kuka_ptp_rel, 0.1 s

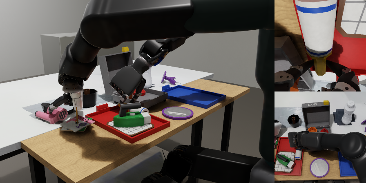R joints -92 4 106 38 -23 -9 21, 473 148 26, 39 -13 -91, 8 99 -11, 19, tips 20 73 203, 16 114 201, 3 69 135, -20 76 137, -43 84 138. L joints -77 46 -120 39 78 1 24, 602 349 23, 65 42 -63, 14 -89 -44, 54, tips 5 78 186, 9 151 181, 20 97 133, 42 104 129, 65 111 125. Camera -164 746 349, 67 -68 -29, -72 -70 0

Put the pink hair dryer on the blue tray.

R: PTP_REL {A1 0.00, A2 -0.01, A3 0.01, A4 0.03, A5 -0.01, A6 -0.03, A7 -0.05}
R: GRIP(32.6)
R: SET_index({index_x 0.2, index_y 3.4, index_z 0.7})
L: GRIP(13.8)
